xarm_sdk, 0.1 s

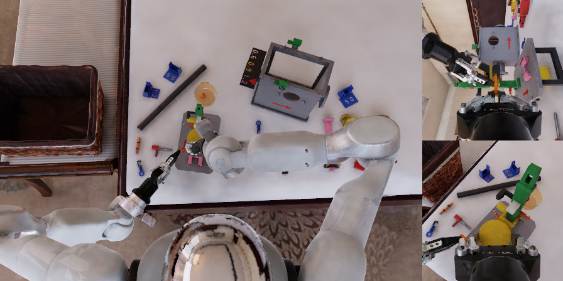R 430 43 125, 43 27 -86, 53 -85 0, 64. L 382 103 122, 79 -62 2, 1 -1 -100, 6. Camera 51 11 1278, 31 -1 -95, 0 -100 1
right.set_servo_cartesian([430.3, 43.3, 124.8, 180.0, -30.3, 32.3])
right.set_gripper_position(537)
left.set_servo_cartesian([382.0, 103.1, 122.2, -89.0, -0.2, -128.2])
left.set_gripper_position(51)

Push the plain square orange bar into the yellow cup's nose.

right.set_gripper_position(192)
left.set_servo_cartesian([379.6, 95.6, 121.3, -89.2, -0.3, -128.3])
left.set_gripper_position(0)
